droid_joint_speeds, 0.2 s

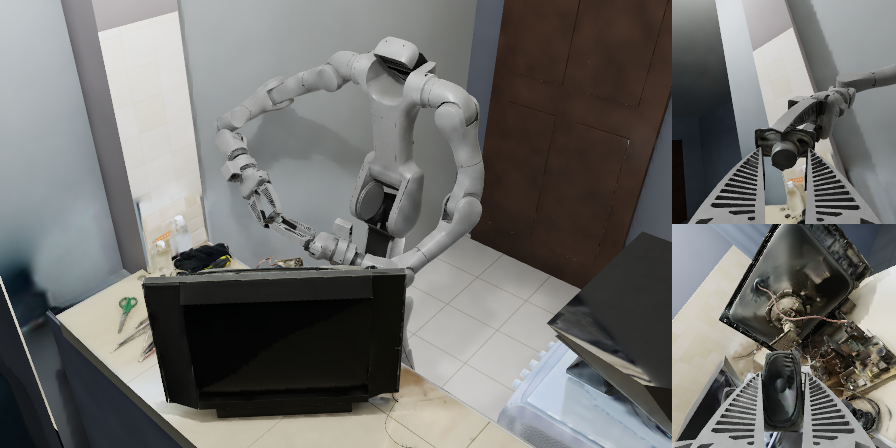R joints -93 -64 3 -111 99 -52 25, 446 -92 274, 32 89 -31, 44 -43 -79, 54. L joints 87 21 24 -75 -23 -48 -51, 435 -65 257, 35 -89 29, -87 -42 -26, 55. Camera 1511 1123 1347, -61 -55 -56, -67 74 0

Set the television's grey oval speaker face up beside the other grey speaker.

[0.00, 0.00, 0.00, 0.00, 0.00, 0.00, 0.01, 0.62, 0.03, 0.05, -0.01, 0.04, -0.09, -0.07, -0.07, 0.53]
